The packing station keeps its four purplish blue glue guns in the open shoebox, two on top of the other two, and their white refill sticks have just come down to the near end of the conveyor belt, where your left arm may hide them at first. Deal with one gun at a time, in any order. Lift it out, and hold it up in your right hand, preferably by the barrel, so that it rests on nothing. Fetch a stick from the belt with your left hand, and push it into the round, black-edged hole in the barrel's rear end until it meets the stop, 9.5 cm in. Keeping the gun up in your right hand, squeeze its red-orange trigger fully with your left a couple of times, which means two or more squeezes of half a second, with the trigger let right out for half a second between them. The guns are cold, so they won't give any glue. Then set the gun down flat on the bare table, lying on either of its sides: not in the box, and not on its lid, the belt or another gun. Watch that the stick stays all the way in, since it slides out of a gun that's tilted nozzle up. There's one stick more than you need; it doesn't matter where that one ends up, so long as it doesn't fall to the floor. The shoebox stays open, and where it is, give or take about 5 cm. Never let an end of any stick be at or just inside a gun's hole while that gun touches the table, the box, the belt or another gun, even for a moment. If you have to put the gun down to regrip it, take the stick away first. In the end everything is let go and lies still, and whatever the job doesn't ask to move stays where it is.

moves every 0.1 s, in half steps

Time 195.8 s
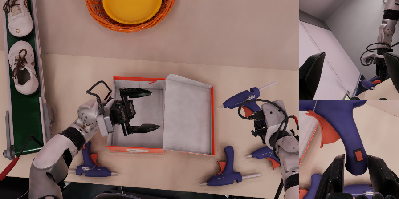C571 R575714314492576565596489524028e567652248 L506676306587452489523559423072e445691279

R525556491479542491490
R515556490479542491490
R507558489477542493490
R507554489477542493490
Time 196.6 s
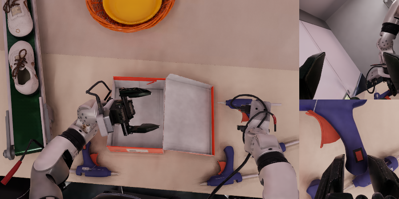C571 R577735311529589534595478478028e563665259 L505676306587452490524559423072e445692278

R507516505483542490490
R510524501490528497490
R514530496499516504490
R520530495503506504490
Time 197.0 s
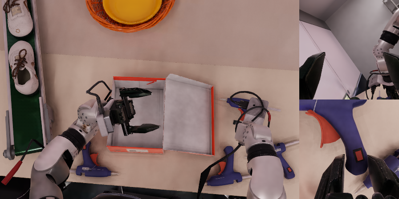C571 R576740311531592524591479464028e559673263 L505676306587452489523559423072e445692278

R516524500
R514520500502498500490
R518518496e495526495
R515518494500498498490e495526495
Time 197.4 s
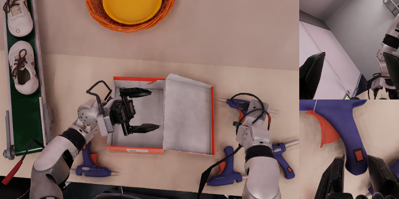C571 R576745311528592526591482463028e557676264 L506675306587452489523559423072e445692278

R514514498500498500490
R514506502
R514510498500498498490
R514510496
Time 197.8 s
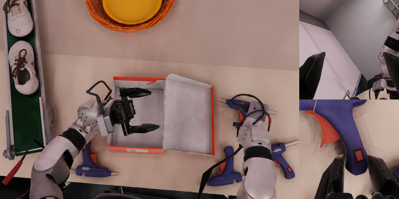C571 R576747312525593527592486463028e556679264 L505676306587451489523559423072e445692278

R514508496
R513504494499498494490
R513502494497498494490
R511500494497496494490
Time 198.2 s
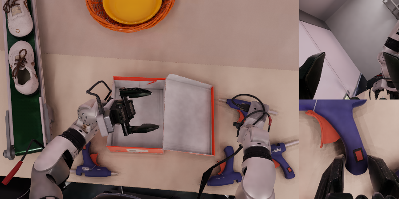C571 R576747312525593527591486462028e556679264 L505676306587452489523559423072e445692278

R513502492497496494490
R511502492497496492490
R511500494497498494490
R507500495
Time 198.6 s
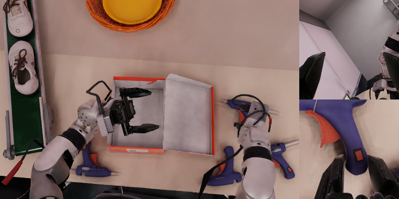C571 R577747312527592527592484464028e556679264 L505676306587452489523559423072e445692278

R505500495
R503500496
R502502498
hold
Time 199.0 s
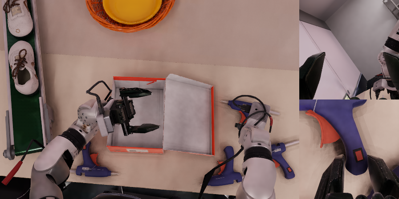C571 R578747312527592527592483464028e556679264 L505676306587452489523559423072e445692278

hold
hold
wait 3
R498500500500500500514
R498500500500500500514
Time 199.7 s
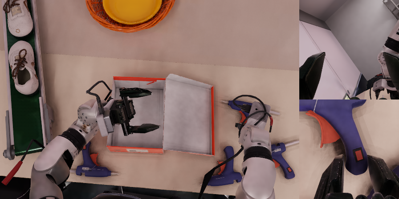C571 R578747312528592527591482463033e556679264 L505676306587452489523559423072e445692278

R496500501500500500512
R496502499
R494502499
R496502499
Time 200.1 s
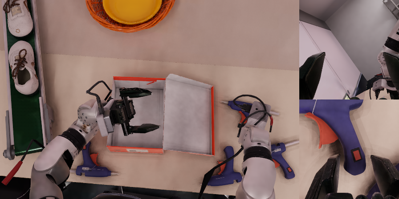C571 R579747312529592527591482463040e556679264 L505676306587452489523559423072e445692278

hold
R497468494
R495432491
R489406481512498496526
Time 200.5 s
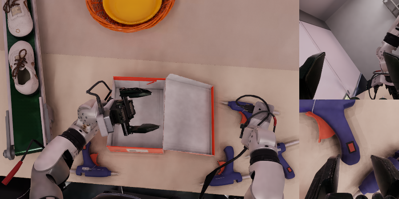C571 R579741309530592526591481463045e560676260 L505676306587452489523559423072e445692278

R479402481525494493526
R471398482535490491515e554472402
R464394491539490493500e537472412
R469382498543490490500
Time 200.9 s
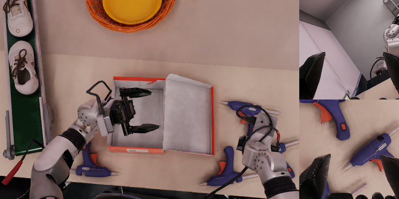C571 R577728301533586538591481464065e569670244 L505676306587452489523559423072e445692278

R478370503547492488500
R479410507533494494500
R486440520524496497500
R497460527516500498500
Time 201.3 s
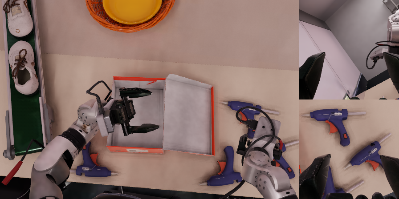C571 R574716300534579551592483465065e571666236 L505676306587452489523559423072e445692278

R504480512508502497500
R503484510506502497500
R503486508506502497500
R503490506
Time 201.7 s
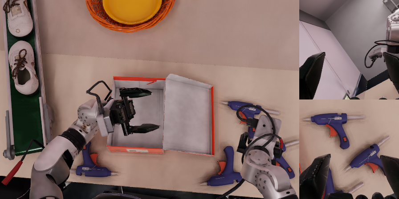C571 R574715301535578552592483464065e571666236 L505676306587452489523559423072e445692278

R503494504
R502496502
hold
hold
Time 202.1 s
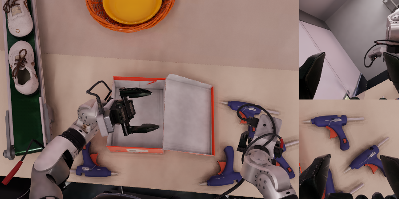C571 R574714301536577553591483463065e571666236 L505676306587452489523559423072e445692278

hold
hold
hold
hold
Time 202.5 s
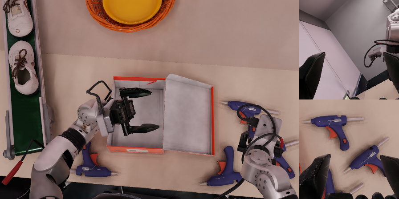C571 R574714301536577553591483463065e571666236 L505676306587452489523559423072e445692278

hold
hold
hold
hold
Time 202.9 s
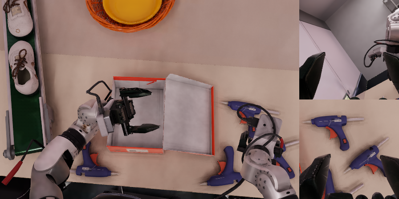C571 R574714301536577553591483463065e571666236 L505676306587452489523559423072e445692278

hold
hold
hold
hold
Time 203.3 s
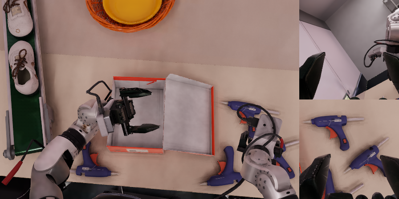C571 R574714301536577553591483463065e571666236 L505676306587452489523559423072e445692278

done
